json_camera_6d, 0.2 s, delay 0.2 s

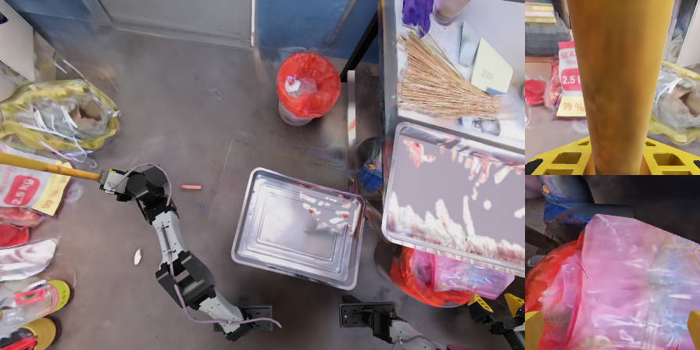R 681 363 727, -2 -70 72, 100 1 4, 94. L -508 15 806, -96 -26 14, 28 -95 14, 22. Camera 1170, 5 -22 -97
{"right": {"position": [0.681, 0.363, 0.727], "rotation": [0.034, -0.717, -0.696, 0.999, 0.014, 0.035], "gripper": 0.094}, "left": {"position": [-0.508, 0.015, 0.806], "rotation": [-0.101, -0.172, -0.980, 0.278, -0.951, 0.138], "gripper": 0.022}}

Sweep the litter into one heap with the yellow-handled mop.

{"right": {"position": [0.681, 0.363, 0.727], "rotation": [0.034, -0.717, -0.696, 0.999, 0.014, 0.035], "gripper": 0.094}, "left": {"position": [-0.507, 0.019, 0.825], "rotation": [-0.109, -0.171, -0.979, 0.294, -0.947, 0.133], "gripper": 0.000}}
